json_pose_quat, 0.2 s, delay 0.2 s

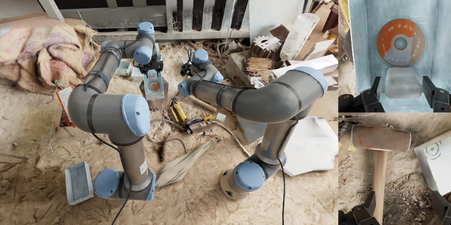R 585 -153 109, 18 -3 -98, 86 -49 17, 76. L 599 113 219, 0 0 -100, -12 99 0, 58. Camera -146 21 1004, 52 0 -85, -4 -100 -3
{"right": {"position": [0.585, -0.153, 0.109], "rotation": [0.059, 0.859, 0.503, 0.070], "gripper": 0.076}, "left": {"position": [0.599, 0.113, 0.219], "rotation": [0.002, 0.058, -0.998, -0.002], "gripper": 0.058}}

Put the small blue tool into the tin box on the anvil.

{"right": {"rotation": [0.059, 0.860, 0.503, 0.069]}, "left": {"position": [0.598, 0.114, 0.261], "rotation": [0.002, 0.062, -0.998, -0.002], "gripper": 0.057}}
